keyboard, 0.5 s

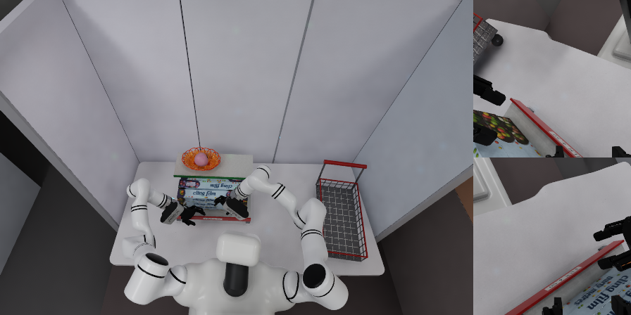R -32 1117 506, -43 90 4, -81 -40 43, 60. L -143 1185 486, 64 76 -4, -68 54 -49, 62. Camera 1329, 2 82 57, 100 -3 0

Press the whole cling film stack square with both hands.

R> d27 f68 w16 i11 q21 l3 L> a26 f6 w38 i20 e24 j14
